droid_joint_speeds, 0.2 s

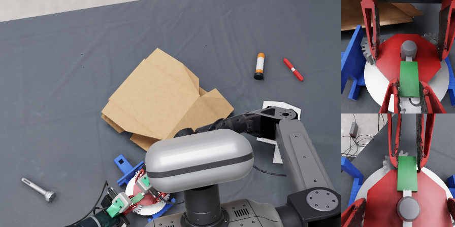R joints 6 163 -64 -20 -54 -26, 211 102 62, -34 64 -69, 87 49 2, 82. L joints 25 109 -35 -69 -26 127, 184 151 70, 39 -75 -53, -89 -46 0, 20. Camera -26 80 1287, 36 -8 -93, -22 -98 0

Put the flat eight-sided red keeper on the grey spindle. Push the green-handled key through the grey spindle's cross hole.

[0.00, 0.00, 0.00, 0.00, 0.00, 0.00, 0.58, -0.03, 0.10, 0.00, -0.10, -0.10, 0.08, 1.00]
